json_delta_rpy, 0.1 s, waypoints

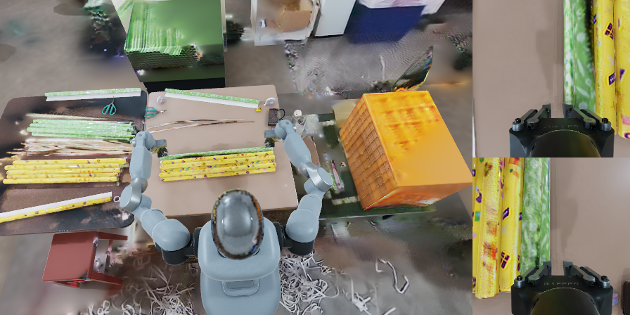R 661 -220 22, 25 24 -94, 96 3 26, 20. L 642 417 21, 26 -15 -95, -96 -3 -26, 20. Camera -141 5 1435, 45 -2 -89, -7 -100 -1

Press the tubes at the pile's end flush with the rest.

{"right": {"position": {"x": -0.4, "y": -1.6, "z": -0.4}, "rotation": {"roll": 0.0, "pitch": 0.1, "yaw": 0.0}}, "left": {"position": {"x": 0.8, "y": 0.8, "z": -0.1}}}
